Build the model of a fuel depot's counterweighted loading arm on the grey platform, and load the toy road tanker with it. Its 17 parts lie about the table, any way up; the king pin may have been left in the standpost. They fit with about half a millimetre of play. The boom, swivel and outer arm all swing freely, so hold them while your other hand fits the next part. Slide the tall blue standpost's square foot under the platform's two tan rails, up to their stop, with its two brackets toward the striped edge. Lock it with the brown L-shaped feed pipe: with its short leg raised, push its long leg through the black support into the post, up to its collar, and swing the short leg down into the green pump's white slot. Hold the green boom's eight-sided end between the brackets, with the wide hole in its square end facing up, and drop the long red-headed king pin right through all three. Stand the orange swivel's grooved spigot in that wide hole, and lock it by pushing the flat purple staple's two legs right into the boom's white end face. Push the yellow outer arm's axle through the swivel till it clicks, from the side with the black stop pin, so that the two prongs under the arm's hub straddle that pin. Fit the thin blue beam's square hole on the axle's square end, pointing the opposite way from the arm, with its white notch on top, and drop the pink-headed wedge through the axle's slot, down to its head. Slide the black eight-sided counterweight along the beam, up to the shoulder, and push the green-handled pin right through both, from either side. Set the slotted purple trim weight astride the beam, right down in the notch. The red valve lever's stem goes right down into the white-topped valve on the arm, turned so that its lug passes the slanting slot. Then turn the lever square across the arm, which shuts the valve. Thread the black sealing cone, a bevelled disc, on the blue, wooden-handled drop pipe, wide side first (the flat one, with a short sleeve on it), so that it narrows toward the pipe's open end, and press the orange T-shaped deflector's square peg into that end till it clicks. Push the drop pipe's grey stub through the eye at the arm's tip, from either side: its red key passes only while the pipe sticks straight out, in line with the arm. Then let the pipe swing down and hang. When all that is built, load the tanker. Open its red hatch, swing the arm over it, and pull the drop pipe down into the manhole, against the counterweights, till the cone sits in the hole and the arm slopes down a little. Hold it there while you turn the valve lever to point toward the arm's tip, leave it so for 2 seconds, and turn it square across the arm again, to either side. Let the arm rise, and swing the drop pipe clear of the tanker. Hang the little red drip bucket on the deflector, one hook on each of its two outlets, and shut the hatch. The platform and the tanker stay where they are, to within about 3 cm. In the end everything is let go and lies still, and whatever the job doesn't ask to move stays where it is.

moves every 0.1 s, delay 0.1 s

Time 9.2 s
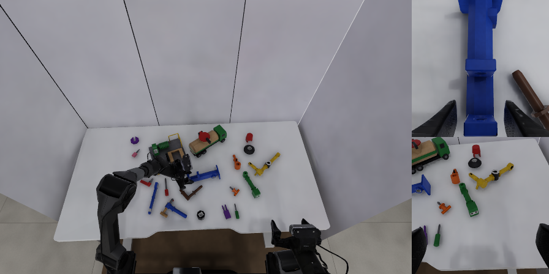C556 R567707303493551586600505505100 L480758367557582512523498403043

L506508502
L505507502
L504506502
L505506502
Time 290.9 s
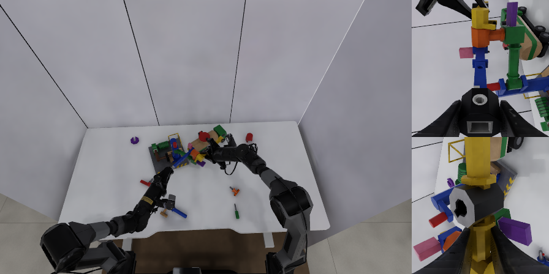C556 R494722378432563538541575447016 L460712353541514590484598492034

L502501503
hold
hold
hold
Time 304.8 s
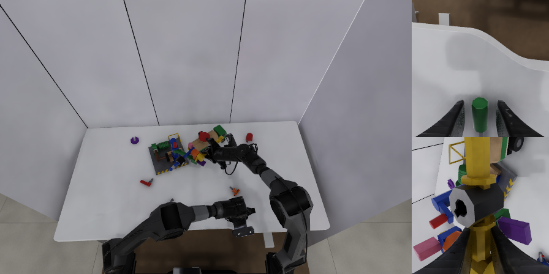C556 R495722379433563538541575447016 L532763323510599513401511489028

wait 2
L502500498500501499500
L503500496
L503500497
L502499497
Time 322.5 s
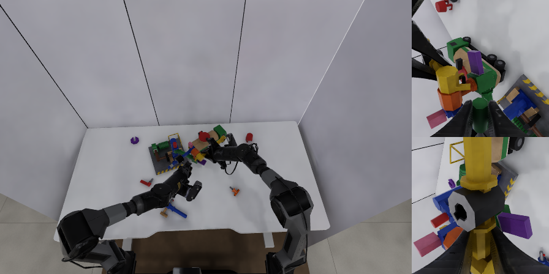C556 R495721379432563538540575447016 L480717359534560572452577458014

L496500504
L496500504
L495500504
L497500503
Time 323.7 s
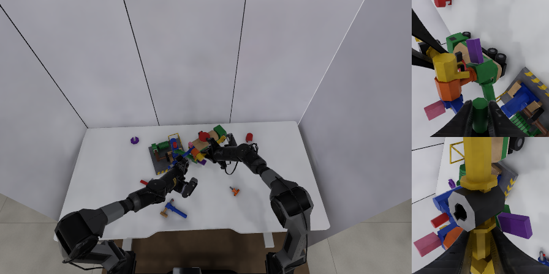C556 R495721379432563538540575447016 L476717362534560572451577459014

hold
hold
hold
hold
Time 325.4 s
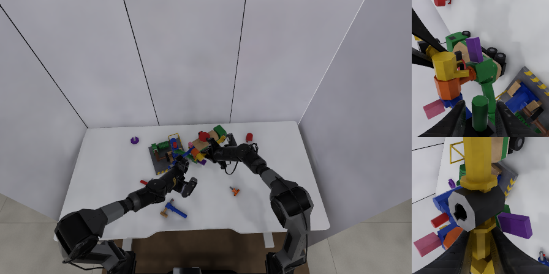C556 R495721379432563538540575447016 L476717362534560572451577459027

L496490494501499498540
L492480488501498497540
L487469492502496491528
L484466498503494488509
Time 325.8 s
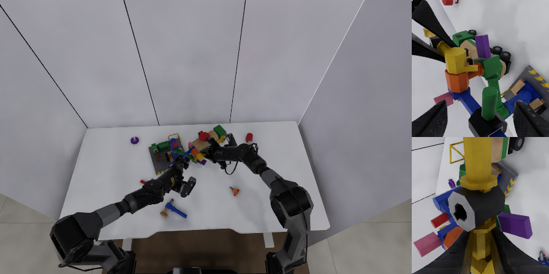C556 R495721379432563538540575447016 L475710360536557574456580460067

L483465509503492483500
L483464517504491481500
L484461522505491478500
L484458523506492477500
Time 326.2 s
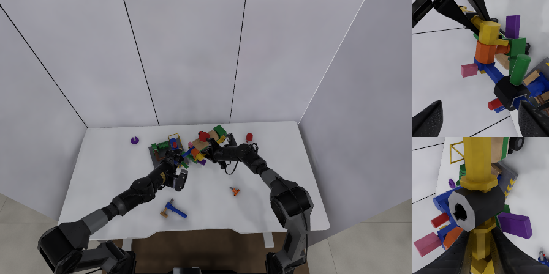C556 R495721379432563538540575447016 L468699365537547580477588459069

L482458525506493478500
L481459525506493478500
L478462527505493478500
L476464529504493477500
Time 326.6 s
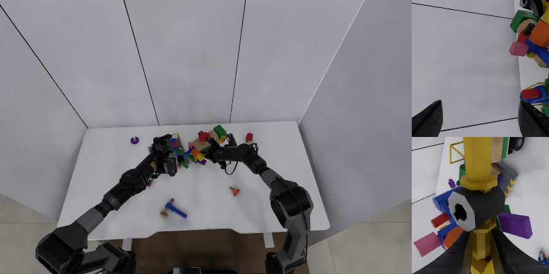C556 R495721379432563538540575447016 L462687373539535585500593462069

L475473531503494479500
L475482532501495481500
L479491529500496484500
L479499530498497485500
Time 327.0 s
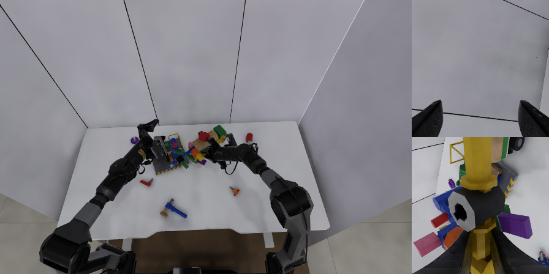C556 R495721379432563538540575447016 L452678383538523590523591467069

L478505531496497485500
L476509533495497484500
L476515532494497486500
L476520531493498487500
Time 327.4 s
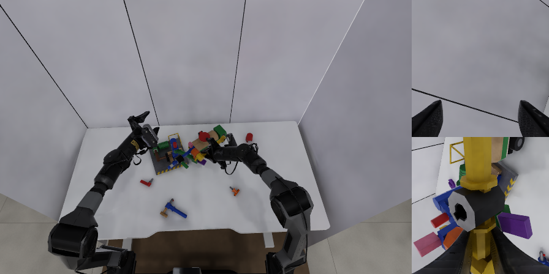C556 R495721379432563538540575447016 L444679393536520591540585465069

L477523529492498488500
L477528527492499488500
L478530525491499489500
L478532524491499489500
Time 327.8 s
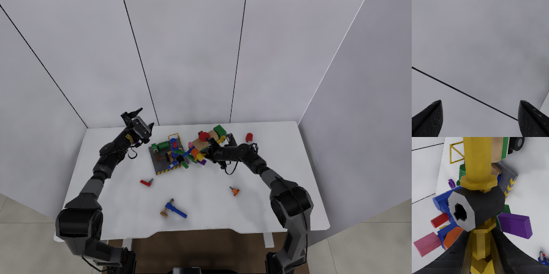C556 R495721379432563538540575447016 L434687404535524591553575460069

L478534522491499489500
L478535520491499490500
L478536518490499490500
L478537516490499490500
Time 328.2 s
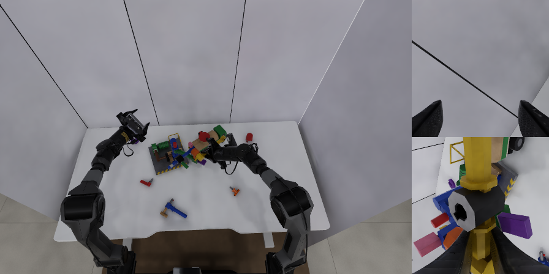C556 R495721379432563538540575447016 L427696411535528589561565455069

L478538514490499490500
L478540513490498490500
L486528509493499492500
L487528507493499492500
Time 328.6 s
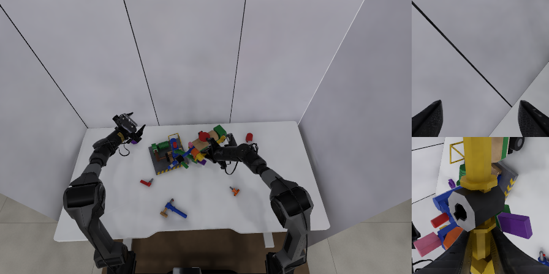C556 R495721379432563538540575447016 L420708415535534587569554451069

L485531507493500492500
L481538508491499490500
L486530505493499493500
L487531503493499493500
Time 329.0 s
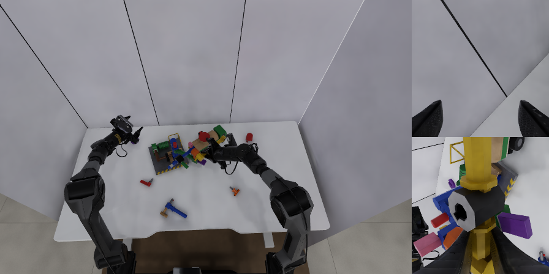C556 R495721379432563538540575447016 L414717418536538585574544449069

L486532502493499492500
L482538503491499490500
L487530501493499492500
L487531500493499492500
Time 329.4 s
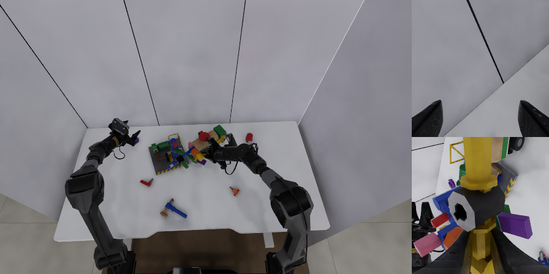C556 R495721379432563538540575447016 L408728419536542583579533449069

L487533499493499491500
L483540499491499489500
L488531498493499492500
L488532496493499492500
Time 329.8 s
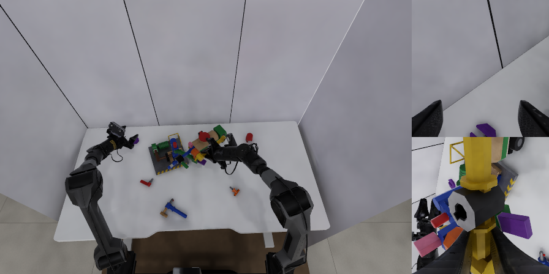C556 R495721379432563538540575447016 L403737420538545581583523449069

L489531495493499492500
L488532495493499491500
L489530495493499492500
L492525495494500493500
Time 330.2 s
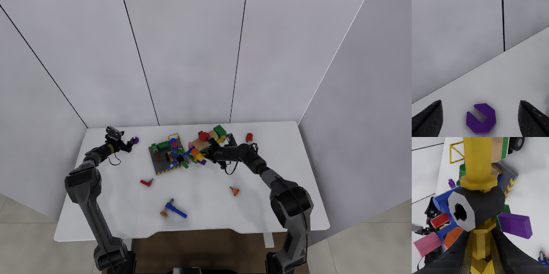C556 R495721379432563538540575447016 L399746419539548579585513450069

L495520495496500494500
L497517495496500495500
L498515495497500495500
L498513496497500495500
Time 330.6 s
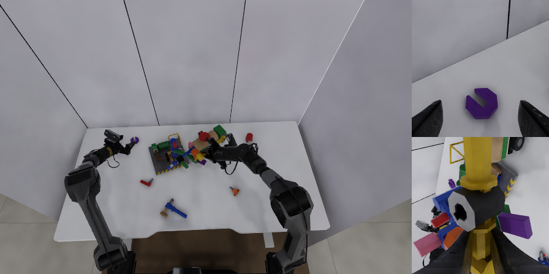C556 R495721379432563538540575447016 L396753418540549577587506451069

L498512496497501496500
L498512497497500496500
L498512496498500496500
L500510496498501497500
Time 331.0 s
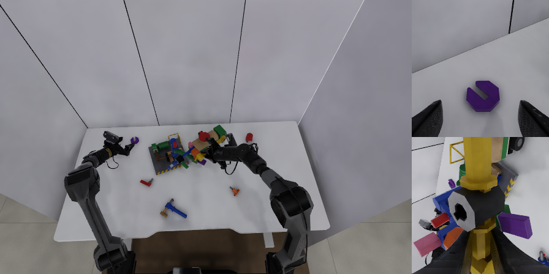C556 R495721379432563538540575447016 L395755417541550577587503452069

L501507497
L501505498
L502504498
L502504498
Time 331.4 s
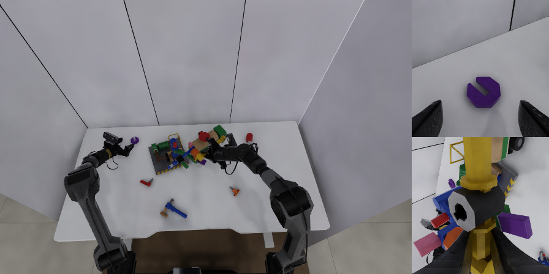C556 R495721379432563538540575447016 L394756417541550576588502452069

L502504498
L502504498
L501502498
hold
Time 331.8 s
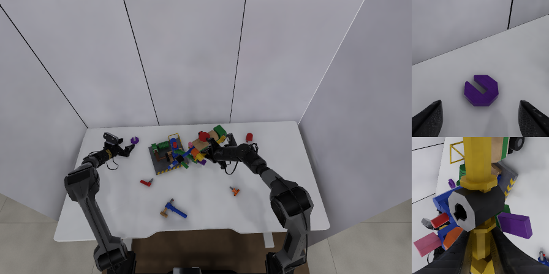C556 R495721379432563538540575447016 L395757417543550576587500451069

hold
hold
L505505508500500499488
L509508515501499499488
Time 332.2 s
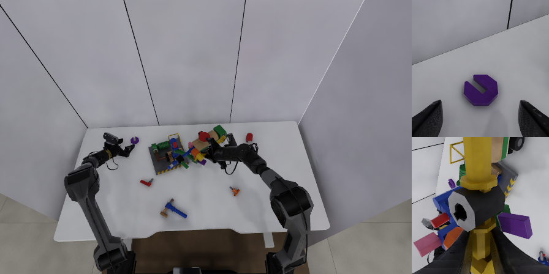C556 R495721379432563538540575447016 L395757417543550576587500451064

L509507514501499499494
L511507515
L509507516
L507507516
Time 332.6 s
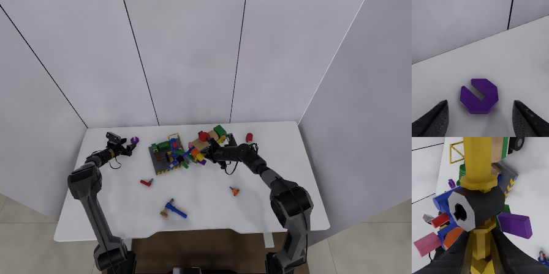C556 R495721379432563538540575447016 L397760421544549576587499450058

L504505511
L503503509
L503503509
L503503511
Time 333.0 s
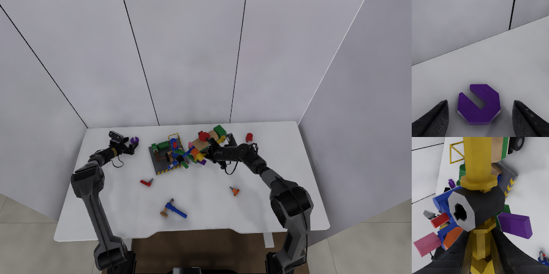C556 R495721379432563538540575447016 L399762423544549576587499450058

L504503509
L504503509
L504503509
L503503509
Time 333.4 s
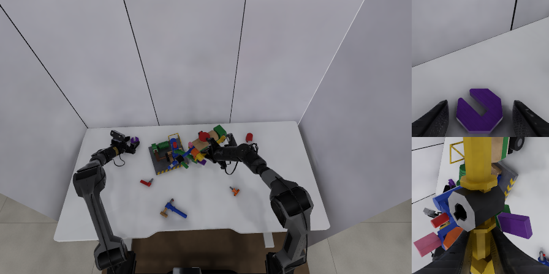C556 R495721379432563538540575447016 L400763425544549576587499450058

L502501506
L501501504
L501500504
L501500503
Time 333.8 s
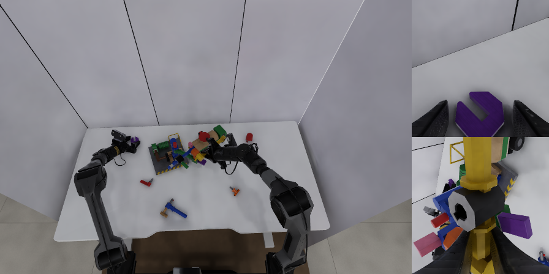C556 R495721379432563538540575447016 L400764426544549576587499450058

L501500503
L501499503
L500499502
hold
